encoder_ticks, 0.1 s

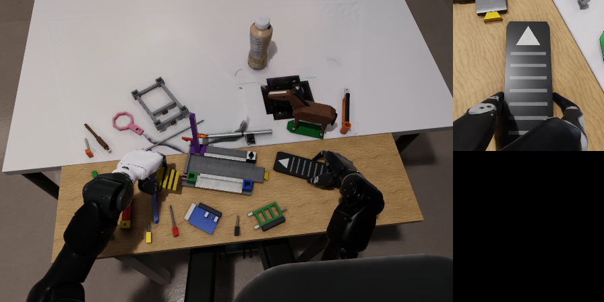R joints -28 10 -32 -9 -88 8 67, 470 -198 10, 19 47 -86, 93 -37 0, 58, tips -1 80 174, -2 152 179, -14 100 120, -32 100 119, -50 102 118. L joints -33 36 -21 -12 44 14 -60, 453 201 70, -6 -25 -97, 98 -22 0, 51, tips -2 90 167, -6 153 175, 7 102 116, 26 106 115, 44 111 111. Camera 117 64 872, 44 -3 -90, -8 -100 0
1727,2162,1689,1944,1045,2142,2805,58,-1,80,174,-2,152,179,-14,100,120,-32,100,119,-50,102,118,1673,2458,1812,1913,2544,2211,1365,51,-2,90,167,-6,153,175,7,102,116,26,106,115,44,111,111

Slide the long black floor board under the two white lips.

1727,2162,1689,1944,1046,2142,2805,20,-1,80,174,-2,151,179,-14,100,120,-32,100,119,-50,102,118,1673,2458,1812,1913,2544,2211,1365,3,-2,90,167,-6,153,175,7,102,116,26,106,115,44,111,111
